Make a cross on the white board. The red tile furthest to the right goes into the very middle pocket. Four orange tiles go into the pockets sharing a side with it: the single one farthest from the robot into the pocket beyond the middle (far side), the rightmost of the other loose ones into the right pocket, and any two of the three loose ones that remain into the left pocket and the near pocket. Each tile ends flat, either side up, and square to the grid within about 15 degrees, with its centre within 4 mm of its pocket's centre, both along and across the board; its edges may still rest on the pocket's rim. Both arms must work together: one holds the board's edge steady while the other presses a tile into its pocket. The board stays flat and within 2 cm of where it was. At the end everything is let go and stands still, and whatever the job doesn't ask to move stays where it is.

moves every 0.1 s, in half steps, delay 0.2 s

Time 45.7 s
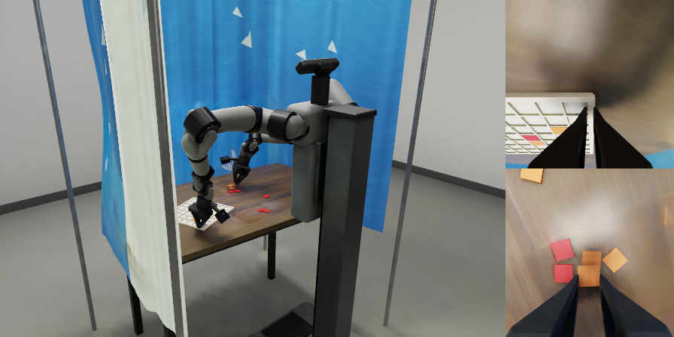C520 R479675671468594490474501597024e573607652 L449680574478597513450500413007e465565510

R461488438500474502500
R463492437500476500500
R463492439502476500500
R461490438502474502500
R461490438500474502500
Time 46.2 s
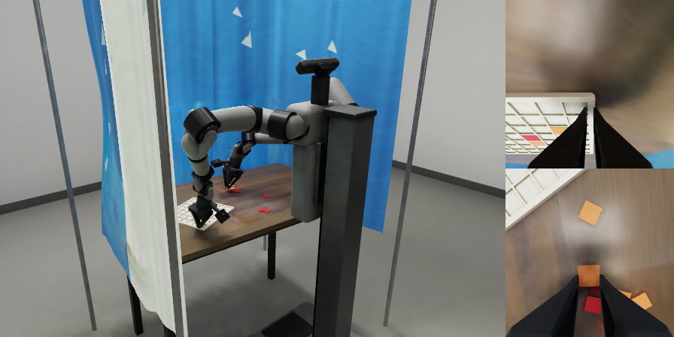C520 R470674653471594483452501588024e565605650 L449680574478597513450500413007e465565510

R463492439500476500500
R463494437502476500500
R461494434502474500500
R463494436500476500500
R463494437500476502500
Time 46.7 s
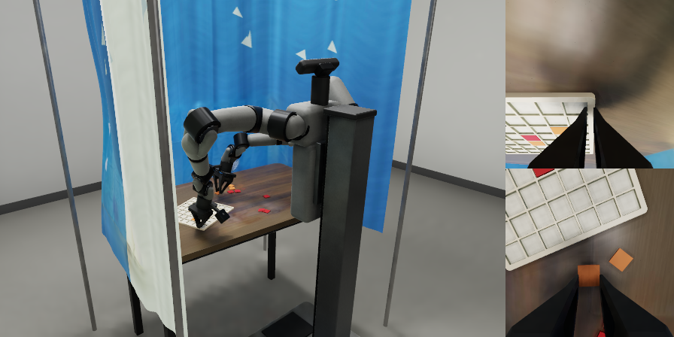C520 R461674637475594477435501576024e557603647 L449680574478597513450500413007e465565510

R463496437502474502500
R465496435502474500500e453482477
R476492460500484500500e468484485
R479494468500488500500
R483504468500488498500
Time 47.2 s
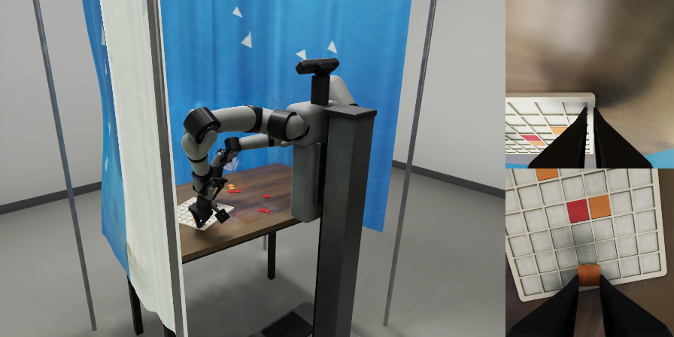C520 R454674624479594473423500563024e548602642 L449680574478597513450500413007e465565510

R482504466500486500500
R482500464500486500500
R489502473502490500500
R492504481502492500500
R494504483500492500500
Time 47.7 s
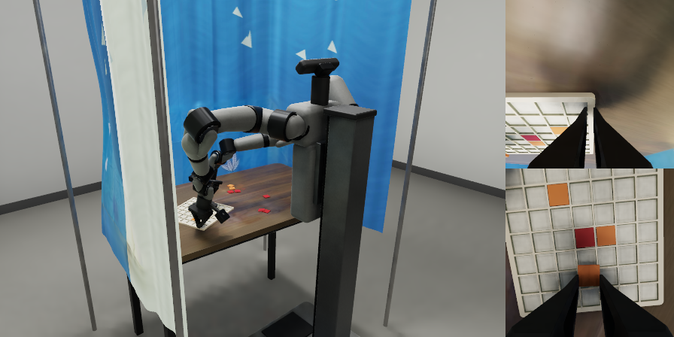C520 R450674617481594471417500556024e543600639 L449680574478597513450500413007e465565510

R495502488
R499506492
R499510494
R502514496
R500512498
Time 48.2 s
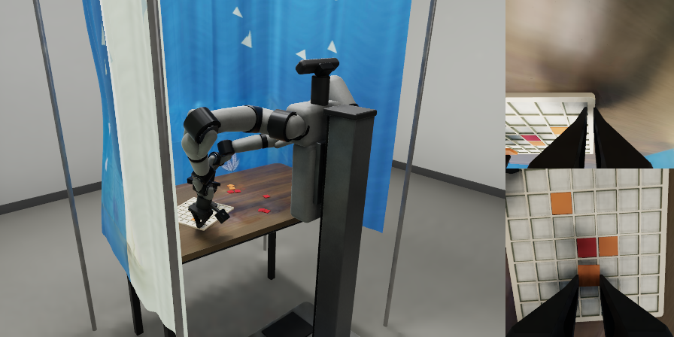C520 R448675614482594471416500554024e541601637 L449680574478597513450500413007e465565510

R500506498
hold
hold
hold
hold
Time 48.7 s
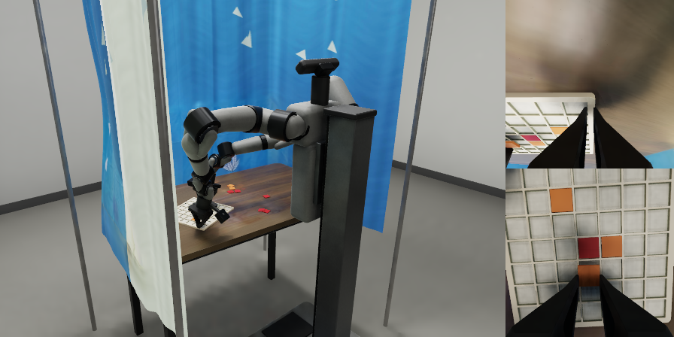C520 R449677614482594470415501553024e541601636 L449680574478597513450500413007e465565510

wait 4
R500502500500496500500
R500502500
R500508500
R500512500
R500508500
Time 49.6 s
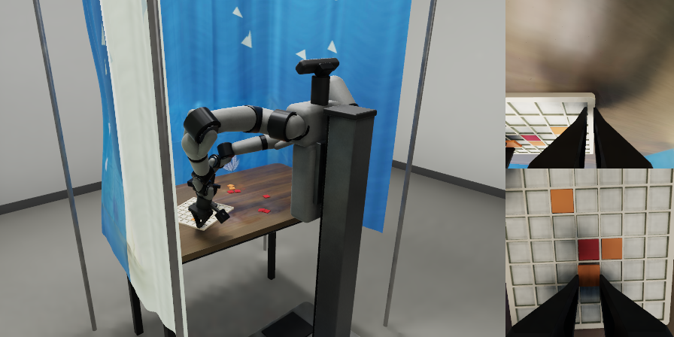C520 R448678614482594470415500552024e541601636 L449680574478597513450500413007e465565510

R502506498
R500504498
R500504498500498500514
R500502498500498500514
R500500498500498500510
